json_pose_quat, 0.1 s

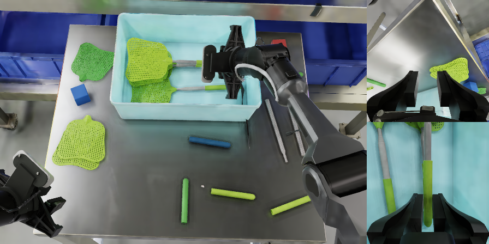R 530 -92 56, 49 29 -82, 86 -1 51, 12. L 193 245 78, 37 -30 -88, 63 77 0, 28. Camera 16 9 842, 41 -2 -91, 2 -100 3
{"right": {"position": [0.530, -0.092, 0.056], "rotation": [0.083, 0.652, 0.697, 0.286], "gripper": 0.012}, "left": {"position": [0.193, 0.245, 0.078], "rotation": [0.229, 0.326, 0.914, -0.081], "gripper": 0.028}}

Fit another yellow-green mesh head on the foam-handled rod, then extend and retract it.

{"right": {"position": [0.528, -0.093, 0.040], "rotation": [0.080, 0.651, 0.701, 0.279], "gripper": 0.000}, "left": {"position": [0.193, 0.244, 0.078], "gripper": 0.027}}
